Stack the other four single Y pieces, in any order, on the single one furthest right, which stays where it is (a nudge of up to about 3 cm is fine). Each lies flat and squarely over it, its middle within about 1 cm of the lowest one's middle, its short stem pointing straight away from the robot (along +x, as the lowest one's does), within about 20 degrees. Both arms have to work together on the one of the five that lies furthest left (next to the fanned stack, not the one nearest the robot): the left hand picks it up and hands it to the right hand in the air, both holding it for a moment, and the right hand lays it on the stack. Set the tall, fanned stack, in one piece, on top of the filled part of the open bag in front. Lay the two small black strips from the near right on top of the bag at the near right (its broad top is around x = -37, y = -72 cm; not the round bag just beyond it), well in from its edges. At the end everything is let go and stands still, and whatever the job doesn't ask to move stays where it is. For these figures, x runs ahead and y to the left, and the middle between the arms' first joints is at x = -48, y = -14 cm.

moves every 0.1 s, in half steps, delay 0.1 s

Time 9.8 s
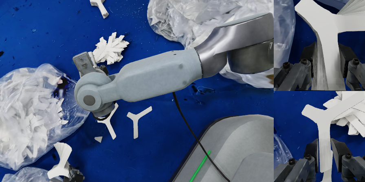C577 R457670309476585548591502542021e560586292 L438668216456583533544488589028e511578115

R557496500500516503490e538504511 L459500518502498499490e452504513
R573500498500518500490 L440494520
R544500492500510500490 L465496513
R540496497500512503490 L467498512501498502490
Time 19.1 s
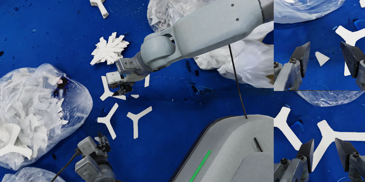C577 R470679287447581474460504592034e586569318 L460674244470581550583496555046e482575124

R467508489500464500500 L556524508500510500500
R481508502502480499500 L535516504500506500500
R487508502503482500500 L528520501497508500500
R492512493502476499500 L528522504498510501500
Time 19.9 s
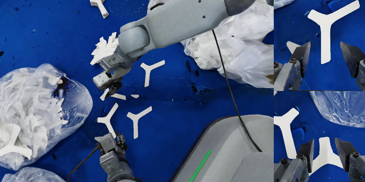C577 R463681284458580458432502573034e569567320 L474681246475582552589498545046e484578126

R495520496502494499500 L504518499
R497518500502496499500 L503516500
R498516497499494498500 L503516500
R498516497499494498500 L504516502
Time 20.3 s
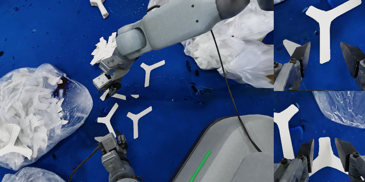C577 R462684283459581457429502570034e566568318 L474684246475582552589498545046e485579128

R494516499500494500500 L504516502
R499512498 L503510500
R500506500
hold
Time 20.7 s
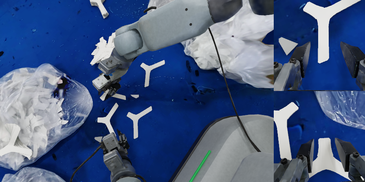C577 R461686283461580455427502568034e563569317 L475686246475582552589498545046e485580128

hold
hold
hold
hold
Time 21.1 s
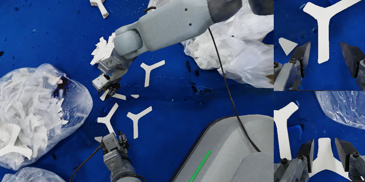C577 R461687283461580455427502568034e563569316 L475686247475582552589498545046e485580129

hold
R501506502 L499504498500502500492
R501512502 L498510497500502500492
R501514502 L496514495500500500492
R502516499 L496514495
R502514499 L499510498
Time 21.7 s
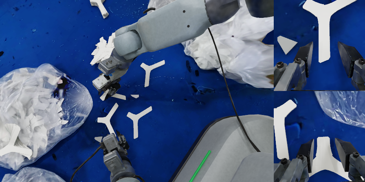C577 R461688283461580455427502568034e562569316 L475688246476581553589498545037e485580129

R503510498 L499508498
R504508499 L498506501
R502508499 L498506501
R502508499 L498506501
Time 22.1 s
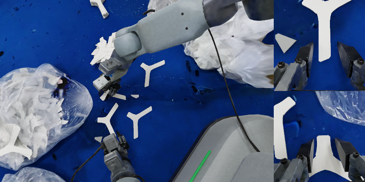C577 R461690283461580455426502568034e561570315 L475690246476581553589498545036e486581129

R500500500 L500500500
R500500500 L500500500
hold
hold
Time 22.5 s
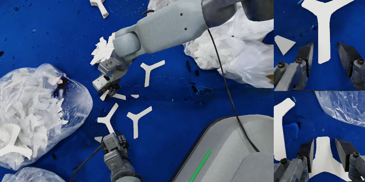C577 R460690283461580455426502568034e560570314 L475690247476581553589498545036e486581130

hold
R503502500
R507504500
R506506501
R506510501
R500500500
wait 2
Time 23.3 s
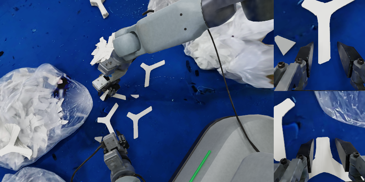C577 R460690283461580455426502568035e560570314 L475690247476581553589498545036e486581130

hold
hold
R500502500498500501494 L500502500500500500494
R501504502498500501494 L500502500500500500494
R501504502500500500488 L500502500502500499488
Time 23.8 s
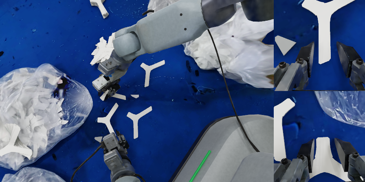C577 R460690283461580454426502567030e560570314 L474690247475581553589498545031e486581130

R500506500500500500488 L502502499502500499488
R501506502500500500488 L502502499500500500488
R502504503502500499488 L499502498500500500488
R502504503502502499489 L499502498500500500489
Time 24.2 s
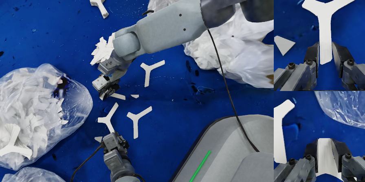C577 R460690283461580454426502567021e560571314 L475690247476581553589497545020e486581130

R502504503502500499494 L500502500500500500494
R504504502500500500494 L500502500500500500494
R504504502500500500494 L499502498500500500494
R504504502502500499504 L499502498500500500504
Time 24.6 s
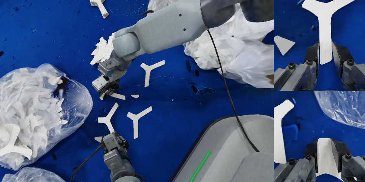C577 R459690283461580454426502567021e560571314 L475690247476581553589497545019e486581130

R504504502
R505482504500516500500
R505458506500530500500
R508450501498534501500
